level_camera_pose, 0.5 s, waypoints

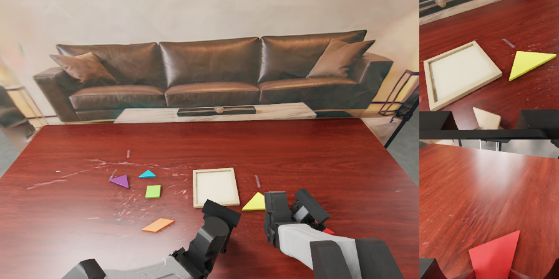R 287 688 332, 80 46 39, 43 2 -90, 46. L 19 669 321, 31 47 83, 91 11 -40, 22. Camera 702, -1 68 73, 100 1 0
R572672333580546539543502410046 L505667330531547583591511460022

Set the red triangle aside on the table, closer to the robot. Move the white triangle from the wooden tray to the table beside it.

R572672333580546539543503410036 L504672330530551581590512458011
